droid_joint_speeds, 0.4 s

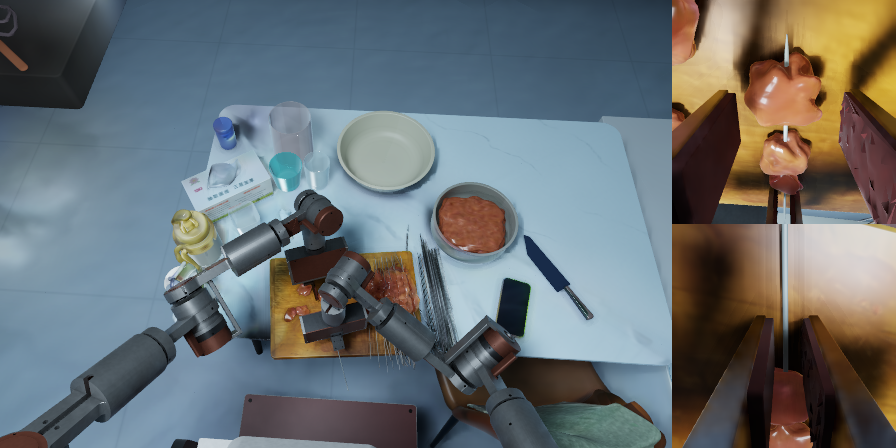R joints 147 -102 -143 -69 41 112 -138, 373 -8 39, 0 0 -100, -30 95 0, 10. L joints -142 -110 147 -39 -54 94 -69, 484 27 54, -36 -13 -92, 32 -95 0, 38. Camera 42 -32 1258, 47 3 -88, 6 -100 0

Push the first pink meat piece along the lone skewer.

[0.00, 0.00, 0.00, 0.00, 0.00, -0.01, 0.00, 0.90, -0.01, 0.00, -0.01, 0.00, -0.01, 0.01, 0.00, 0.54]
